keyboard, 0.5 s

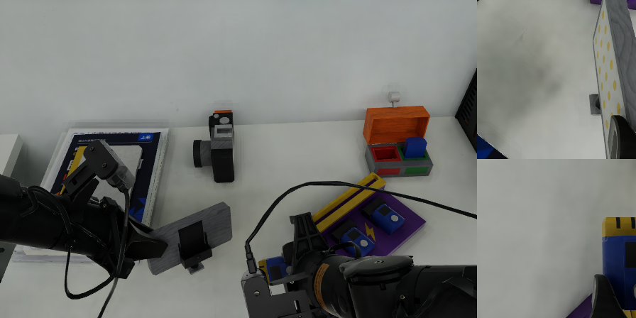R 50 488 249, -25 80 55, -21 -60 78, 33. L -129 447 269, 64 73 22, 55 -24 -80, 14. Camera 581, -3 74 67, 100 4 0

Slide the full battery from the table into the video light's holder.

R> a16 r13 w2 i8 q16 l9 x11 L> x14
